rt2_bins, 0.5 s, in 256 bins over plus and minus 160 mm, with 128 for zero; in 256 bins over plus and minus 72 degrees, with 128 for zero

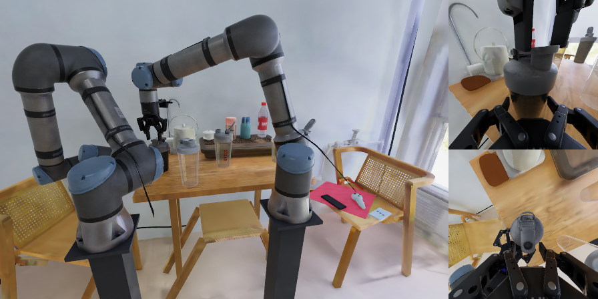R 403 186 174, 1 -1 -100, -45 -89 0, 57. L 422 182 58, 49 -79 -35, -85 -53 0, 87. Camera -571 49 455, 92 -18 -34, -20 -98 0

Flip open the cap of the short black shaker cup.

0 128 128 129 129 130 128 251 128 128 127 129 128 128 151
